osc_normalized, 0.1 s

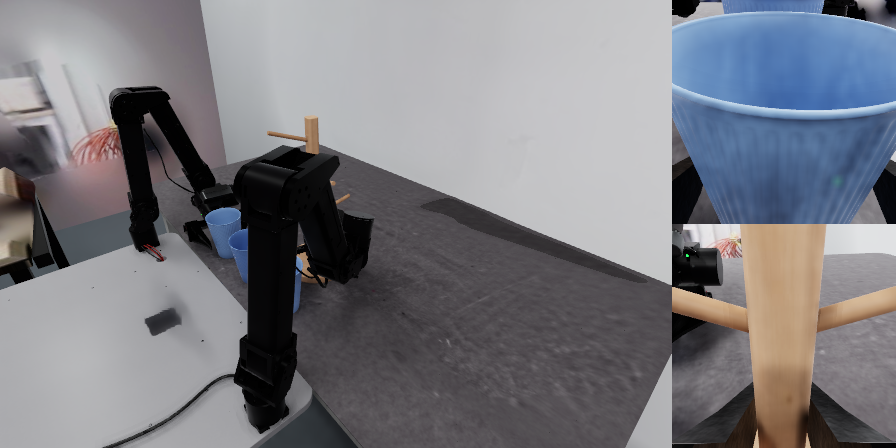R 298 -53 91, 20 96 -19, 98 -21 0, 24. L 152 122 43, -12 -97 -21, -99 12 2, 88. Camera -140 -642 554, 56 65 -52, 76 -65 0

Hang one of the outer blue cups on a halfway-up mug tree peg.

[0.000, 0.000, 0.000, 0.000, 0.000, 0.000, 1.00, -0.001, 0.003, 0.000, 0.000, 0.000, 0.000, -0.93]
